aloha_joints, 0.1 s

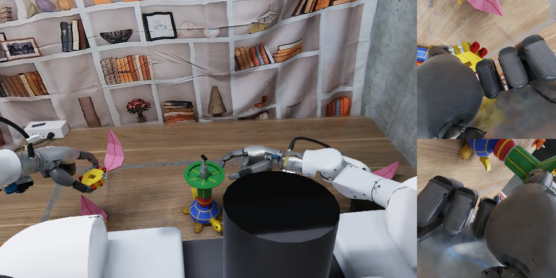R joints -28 -50 -50 -79 26 21 29, 527 -60 145, -35 86 -37, -93 -27 27, 64, tips -40 -136 230, -36 -210 230, -7 -148 128, 12 -151 122, 32 -151 116. L joints 84 69 -22 -109 13 -13 -27, 485 319 191, 4 -33 -94, 100 1 4, 60, tips -49 135 234, -50 208 233, -12 147 136, 10 150 133, 29 151 125. Camera -204 71 813, 80 -8 -59, -10 -99 0
[1.467, 1.208, -0.382, -1.895, 0.225, -0.232, -0.466, 0.62, -0.049, 0.135, 0.234, -0.050, 0.208, 0.233, -0.012, 0.147, 0.136, 0.010, 0.150, 0.133, 0.029, 0.151, 0.125, -0.484, -0.866, -0.877, -1.375, 0.461, 0.373, 0.507, 0.67, -0.040, -0.136, 0.230, -0.036, -0.210, 0.230, -0.007, -0.148, 0.128, 0.012, -0.151, 0.122, 0.032, -0.151, 0.116]

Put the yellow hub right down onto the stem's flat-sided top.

[1.377, 1.208, -0.318, -1.924, 0.223, -0.238, -0.501, 0.17, -0.049, 0.134, 0.234, -0.050, 0.207, 0.233, -0.012, 0.147, 0.136, 0.010, 0.149, 0.133, 0.029, 0.151, 0.125, -0.484, -0.866, -0.877, -1.375, 0.461, 0.373, 0.507, 0.69, -0.040, -0.136, 0.230, -0.036, -0.209, 0.230, -0.007, -0.148, 0.128, 0.012, -0.151, 0.122, 0.032, -0.151, 0.116]
